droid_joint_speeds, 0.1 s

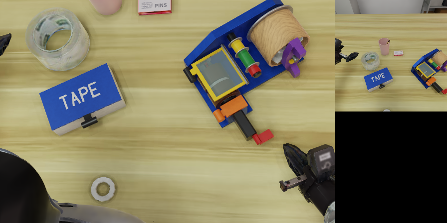R joints 11 -25 -35 24 14 3 75, 200 -280 39, 78 49 -39, -41 87 29, 0. L joints -20 44 14 -9 -17 51 -41, 367 232 184, 82 -34 -46, 43 90 10, 84. Camera 1 -204 877, 30 15 -94, 6 -99 -14

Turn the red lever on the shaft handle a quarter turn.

[-0.01, 0.02, 0.05, 0.18, 0.02, -0.16, 0.02, 1.00, 0.00, 0.00, 0.00, 0.00, 0.00, 0.00, 0.00, 0.00]
